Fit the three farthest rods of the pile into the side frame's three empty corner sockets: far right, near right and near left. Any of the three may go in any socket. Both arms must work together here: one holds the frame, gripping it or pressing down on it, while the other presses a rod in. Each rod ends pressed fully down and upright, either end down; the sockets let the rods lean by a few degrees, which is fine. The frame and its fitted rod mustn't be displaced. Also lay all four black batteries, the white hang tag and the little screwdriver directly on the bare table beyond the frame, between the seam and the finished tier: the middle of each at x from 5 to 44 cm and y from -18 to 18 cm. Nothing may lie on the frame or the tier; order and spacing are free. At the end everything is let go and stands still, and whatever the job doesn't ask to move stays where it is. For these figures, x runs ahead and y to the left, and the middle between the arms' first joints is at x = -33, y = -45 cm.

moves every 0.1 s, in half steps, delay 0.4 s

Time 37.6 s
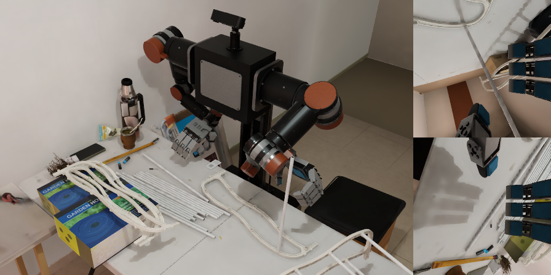C535 R472829690461592498582535546034e461795787 L574779569440543432580525446053e546746590

R395518481500544482500
R403516482501542483500
R427512485499532487500e490506447
R451508487498522491500e483504457
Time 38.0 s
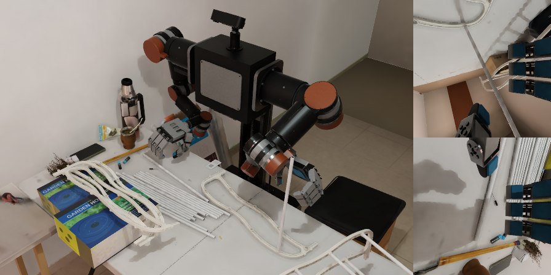C535 R445831688476597506596523514034e458796784 L574779569440543432580525446053e546746590

R475502493499510496500
R496498498
hold
hold
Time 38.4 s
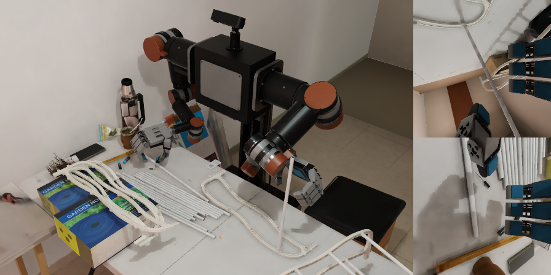C535 R428835685489599510599512489034e458797775 L574779569440543432580525446053e546746590

R489512499501500501540
R477526499501500501540
R477530499500500500518
R483530499500500500505
